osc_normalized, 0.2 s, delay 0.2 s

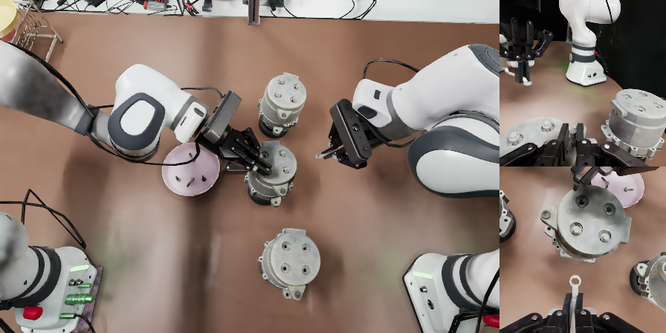R 280 -179 230, 2 37 -93, 93 33 15, 7. L 235 -19 238, -41 -82 -39, -91 38 17, 13. Camera -2 20 838, 37 -1 -93, 2 -100 2

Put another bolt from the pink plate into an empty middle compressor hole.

[0.000, 0.000, 0.000, 0.000, 0.000, 0.000, 1.00, 0.001, 0.004, -0.008, 0.004, 0.001, -0.003, 0.99]
